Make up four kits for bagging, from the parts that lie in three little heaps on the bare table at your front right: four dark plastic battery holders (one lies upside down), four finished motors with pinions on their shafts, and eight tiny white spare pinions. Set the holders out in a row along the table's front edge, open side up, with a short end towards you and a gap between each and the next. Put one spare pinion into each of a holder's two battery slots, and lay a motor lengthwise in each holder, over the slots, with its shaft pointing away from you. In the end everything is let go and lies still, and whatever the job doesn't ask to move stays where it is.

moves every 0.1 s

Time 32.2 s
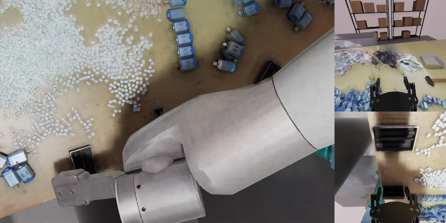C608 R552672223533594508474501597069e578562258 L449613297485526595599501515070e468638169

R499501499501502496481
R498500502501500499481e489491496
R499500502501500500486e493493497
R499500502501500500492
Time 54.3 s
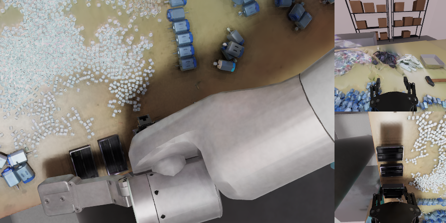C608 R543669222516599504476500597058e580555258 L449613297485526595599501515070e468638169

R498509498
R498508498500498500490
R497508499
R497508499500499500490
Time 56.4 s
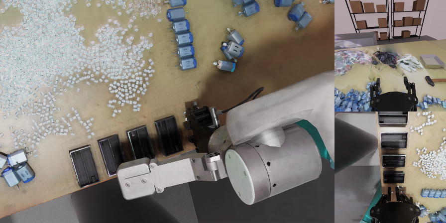C608 R562670227503600501472500596013e610553260 L449613297485526595599501515070e468638169

R512501502e524505496
R510501502500501501500e522507496
R508501499
R508501499499500501500
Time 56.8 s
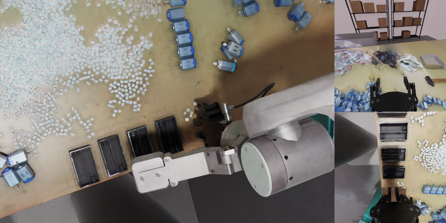C608 R565671228501600500472500596012e617555259 L449613297485526595599501515070e468638169

R508501500
R508501501500501501500e518505495
R506500501e517507495
R503500498
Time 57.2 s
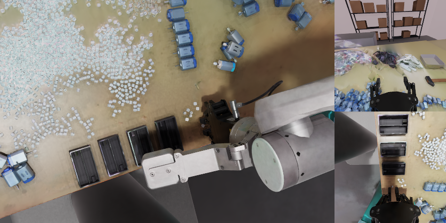C608 R568671229501600500473500596012e622556257 L449613297485526595599501515070e468638169

hold
hold
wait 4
R499506500500496500500
R499512500500492500500
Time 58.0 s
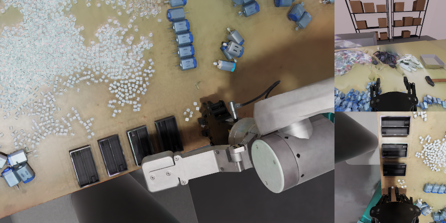C608 R567672228500600500469500595012e622557257 L449613297485526595599501515070e468638169

R501513499499494500500
R502511499e503514500
R501507500e507515499
R500505499
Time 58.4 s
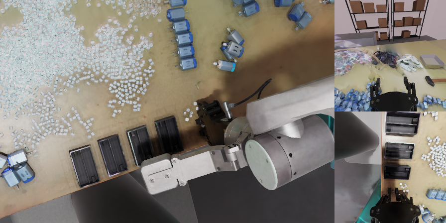C608 R568676228500600500465500594012e622560258 L449613297485526595599501515070e468638169

R500503500500501500488
R500502501500501500488
R501497500500500500495
R501493500500500500495
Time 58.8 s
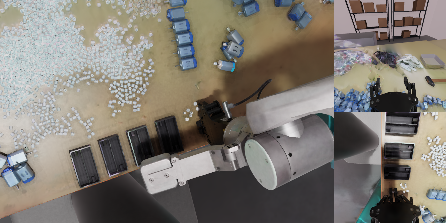C608 R568675228500600500466500594005e622560258 L449613297485526595599501515070e468638169

R500486500500500500495
R499482501
R499488502e506495497
R499495502e504501498
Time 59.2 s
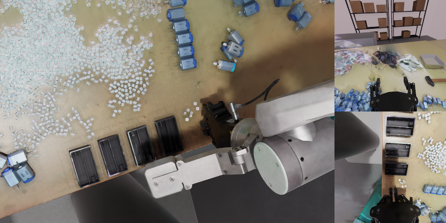C608 R568670228500600500466500594005e624558257 L449613297485526595599501515070e468638169

hold
hold
hold
hold
R488500498500498500495
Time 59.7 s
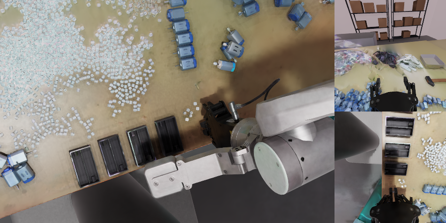C608 R567670228500600500466500594005e623558257 L449613297485526595599501515070e468638169

R474500495500497500495
R464501495500492500495
R462501494500489500495e448496512
R473501497501492500495e456489507
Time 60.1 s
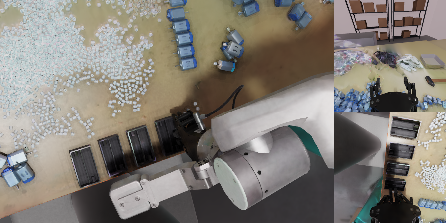C608 R555670225500600499457501590005e609560260 L449613297485526595599501515070e468638169

R473500499502490500495
R469500498501487500495
R476500498501491500495
R476500498501492500495e465487497
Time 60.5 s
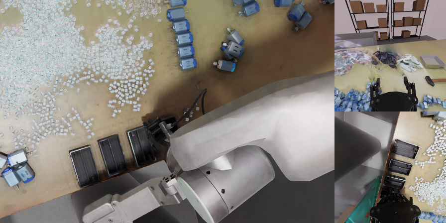C608 R545670223500600499445501584005e595557261 L449613297485526595599501515070e468638169

R472500497500488500495e459486495
R467499499502486500495
R468500499502487500495
R469500497501490501495
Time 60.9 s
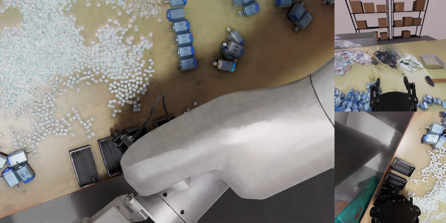C608 R534671220501600499432501573005e581554258 L449613297485526595599501515070e468638169

R471500498501494501495
R473500497500495500495
R475501497500496500495e484509496
R478501499501497501495e489511498
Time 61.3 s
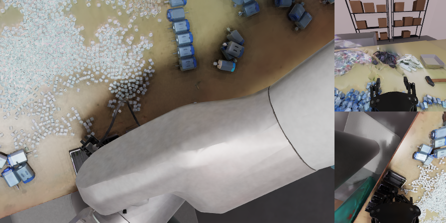C608 R524671219500600500427500568005e573555255 L449613297485526595599501515070e468638169

R483502497500498501495
R487501497
R489501499500498500495
R490501499
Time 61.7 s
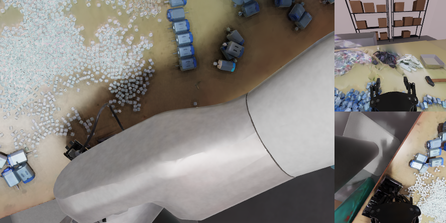C608 R520671218500600499425501566005e570557254 L449613297485526595599501515070e468638169

R491500500501498500495e497508500
R491500500e499509501
R491501497
R493501499
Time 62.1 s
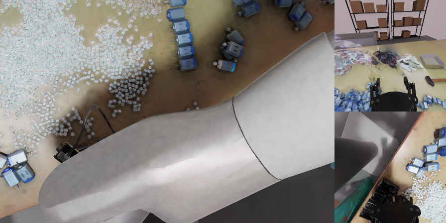C608 R517671217500600500424500565005e568559254 L449613297485526595599501515070e468638169

R497500500
hold
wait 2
R499500501500499500514
R499500501500499500507
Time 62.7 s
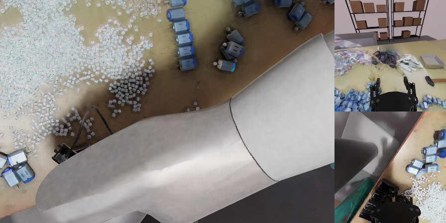C608 R516671217500600500424500565010e569558254 L449613297485526595599501515070e468638169

R510498506498496500505
R523497510496492499500
R533497515495488499500e530486509
R535498516494485499500e535489510
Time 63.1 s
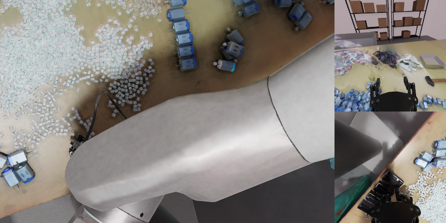C608 R524670221501600494415504553012e575553256 L449613297485526595599501515070e468638169

R526499510495492499500
R525499511496491499500
R530499512495485500500
R525499512497490500500e527500505
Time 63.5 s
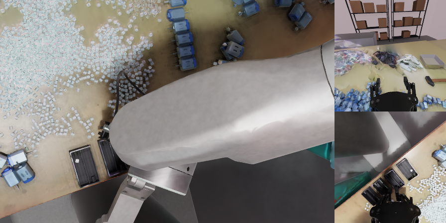C608 R535670225503599488408508537012e584549258 L449613297485526595599501515070e468638169

R524499512499489500500e530503505
R527500508498485502500
R533500510500483502500
R533499513503483502500
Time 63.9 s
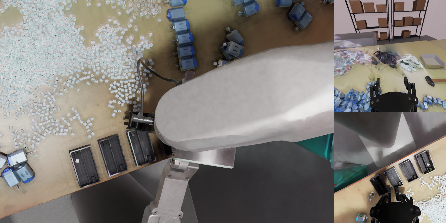C608 R545670230503599489401505516012e594548259 L449613297485526595599501515070e468638169

R530499512505484502500e530496499
R528499511505486502500e534502500
R525500506503491501500
R524501505502494500500
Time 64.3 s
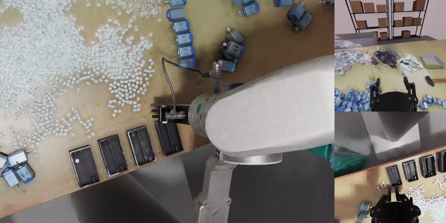C608 R555670235501600496400501499012e604547259 L449613297485526595599501515070e468638169

R519501506502496500500e528507498
R516500506502497500500e531513498
R512501501500498501500
R510501500500497501500
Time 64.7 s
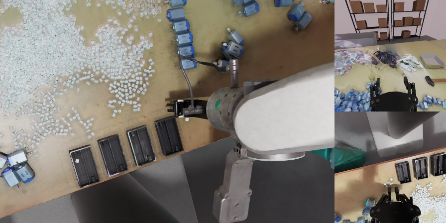C608 R560671237500600498400500494012e613549258 L449613297485526595599501515070e468638169

R510501501e520511497
R509500502501498500500e523515497
R508501500
R508501500500498500500
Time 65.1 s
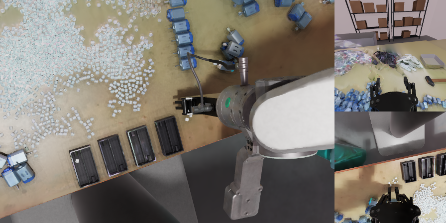C608 R563671239500600500400500491012e620553257 L449613297485526595599501515070e468638169

R506501501e516513496
R503500500e514513497
R501501496
R501500498
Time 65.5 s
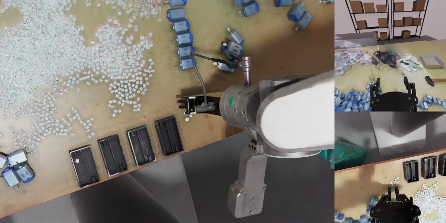C608 R564671239500600500400500491012e624556257 L449613297485526595599501515070e468638169

hold
hold
R501506499
R501512499
R501514499e505520500
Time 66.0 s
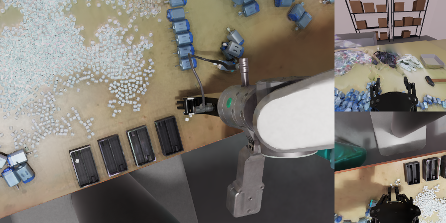C608 R564673239500600501401500489012e623557257 L449613297485526595599501515070e468638169

R501512500e508522499
R500508498
R501505499
R501502500500500500487
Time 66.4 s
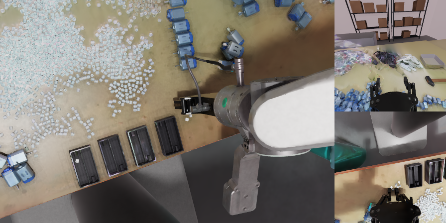C608 R564676239500600500401500490009e625562257 L449613297485526595599501515070e468638169

R501502500500500500488e508512497
R497490499500501500495e510509496
R492479496499503500500
R479481493500508500500
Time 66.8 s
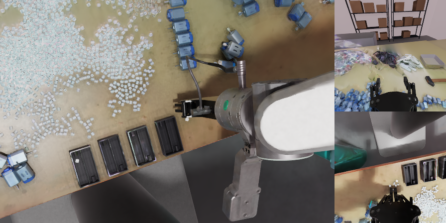C608 R562671237500600499400500494003e626564256 L449613297485526595599501515070e468638169

R469488491501513500500
R476495491501508500497
R475499490500509500497
R471500488500515500497
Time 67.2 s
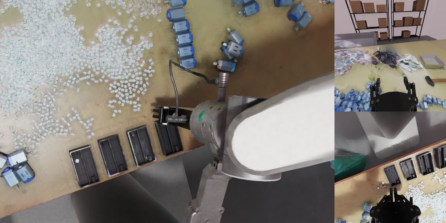C608 R552669234501600500401500512003e618567259 L449613297485526595599501515070e468638169

R478500491500509501497
R479500490500509500497e477507505
R474499490500515500497e471510505
R467498489500517501497
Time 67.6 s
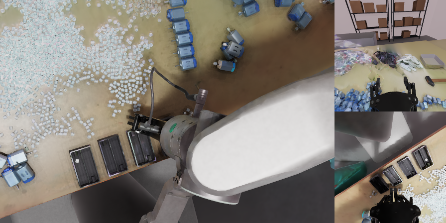C608 R542669229500600500405500531003e607572261 L449613297485526595599501515070e468638169

R469499487500517500497
R471500487500514500497
R472500487499511501497
R475502489499509501497
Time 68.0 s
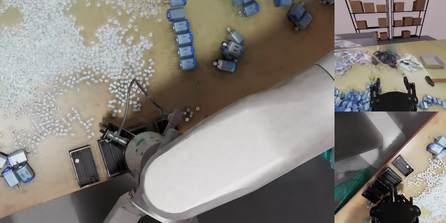C608 R532669225500600501413500550003e597578260 L449613297485526595599501515070e468638169

R477504490499506501497
R481504491499504500497e480508497
R485503493499504500497e483505498
R487502496500503500497
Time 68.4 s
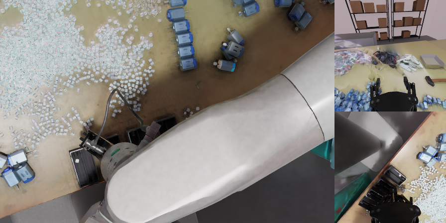C608 R525670222501600500417501555003e590582259 L449613297485526595599501515070e468638169

R490501496500502500497
R491501496500502501497
R492501496500502501497
R492501497500502500497
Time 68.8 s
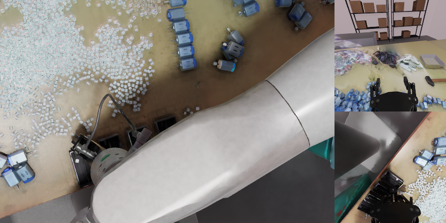C608 R522671221500600501418500557003e587583258 L449613297485526595599501515070e468638169

R491501497499502500497
R493501497
R497500498
hold
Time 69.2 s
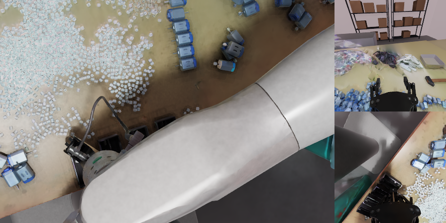C608 R521671220500600500419500558003e586584257 L449613297485526595599501515070e468638169

hold
hold
R500500500500501500514
R500500500500501500509
R513498504500502500507
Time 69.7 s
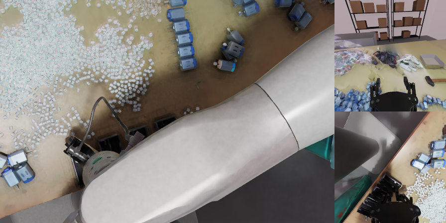C608 R521671220500600500419501559012e587584258 L449613297485526595599501515070e468638169

R526496509500504500500
R535497512500509500500
R536498512501513500500
R527500507500510500500
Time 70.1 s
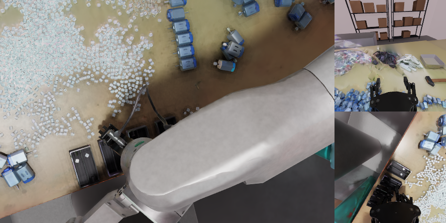C608 R533671223500600498428501569012e599582259 L449613297485526595599501515070e468638169

R529498513502511500500
R533498514502514500500
R525499511502510499500e518480501
R523499511501510499500
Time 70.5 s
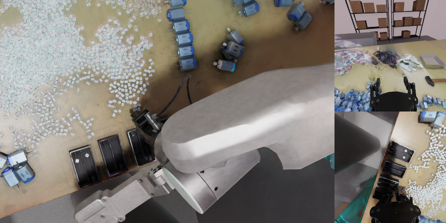C608 R543670227500600500440500580012e607573261 L449613297485526595599501515070e468638169

R527499510501513500500
R533500510500513500500
R531499509500509500500
R527500510501507500500e522480495
